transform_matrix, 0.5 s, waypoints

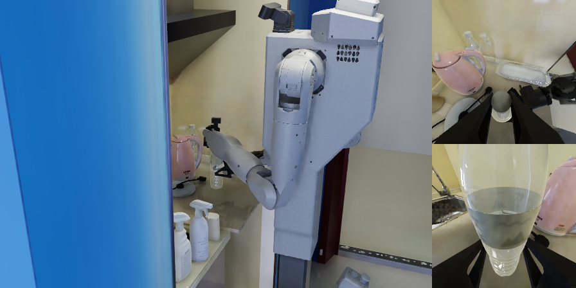R 444 -203 106, 83 51 -22, 52 -85 -1, 58. L 444 -207 247, 24 -83 -50, -96 -27 -1, 31. Camera -316 1677 984, 35 -87 -34, -93 -38 0
right matrix: 0.195 0.522 0.830 0.444 0.109 -0.853 0.511 -0.203 0.975 -0.009 -0.223 0.106; gripper: 0.058
left matrix: 0.124 -0.962 0.242 0.444 -0.482 -0.272 -0.833 -0.207 0.868 -0.013 -0.497 0.247; gripper: 0.031

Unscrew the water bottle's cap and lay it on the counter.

right matrix: 0.208 0.331 0.920 0.444 0.073 -0.944 0.323 -0.202 0.975 0.001 -0.220 0.107; gripper: 0.018
left matrix: 0.216 -0.902 0.374 0.444 -0.448 -0.432 -0.783 -0.205 0.868 0.002 -0.497 0.248; gripper: 0.000
